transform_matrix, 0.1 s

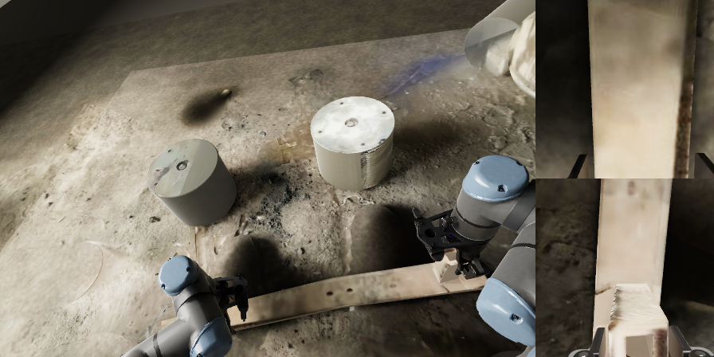R 256 -290 94, 0 0 -100, 100 -1 0, 53. L 280 268 12, 1 0 -100, -100 1 -1, 82. Camera -2 0 848, 65 9 -76, -15 -96 -24
right matrix: 0.015 1.000 0.001 0.256 1.000 -0.015 0.002 -0.290 0.002 0.001 -1.000 0.094; gripper: 0.053
left matrix: -0.008 -1.000 0.006 0.280 -1.000 0.008 -0.002 0.268 0.002 -0.006 -1.000 0.012; gripper: 0.082

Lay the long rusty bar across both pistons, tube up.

right matrix: 0.015 1.000 0.000 0.256 1.000 -0.015 0.001 -0.290 0.001 0.000 -1.000 0.089
left matrix: -0.008 -1.000 0.005 0.280 -1.000 0.008 -0.003 0.268 0.002 -0.005 -1.000 0.008
